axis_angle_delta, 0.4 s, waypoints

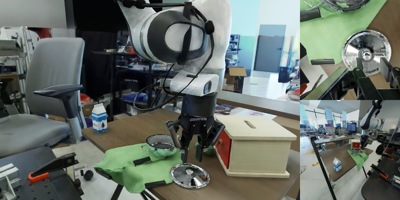R 583 -38 55, -3 6 -100, 91 -41 -5, 35. Camera 254 -325 309, 56 78 -26, 81 -58 0

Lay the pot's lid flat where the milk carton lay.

position: -0.2 0.2 -3.5; rotation: -0.01 0.59 -0.81 0.9; gripper: 3.4
